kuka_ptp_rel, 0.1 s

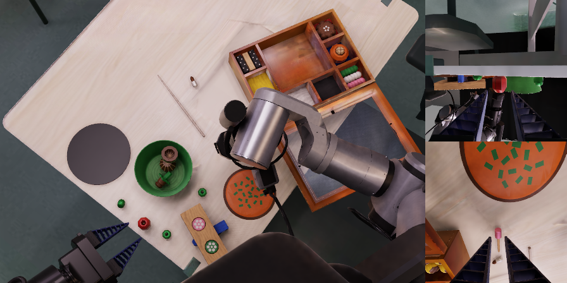R joints -22 -34 24 -108 -28 93 135, 358 -223 25, 13 -2 -99, 17 99 0, 23. L joints -16 30 -19 -64 112 68 23, 313 68 28, 13 -92 -38, 99 14 1, 39. Camera 136 -16 1105, 23 -14 -96, -54 -84 0

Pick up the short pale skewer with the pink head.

R: PTP_REL {A1 0.05, A2 0.09, A3 0.15, A4 0.46, A5 0.11, A6 -0.49, A7 -0.08}
R: GRIP(21.6)
L: GRIP(38.9)
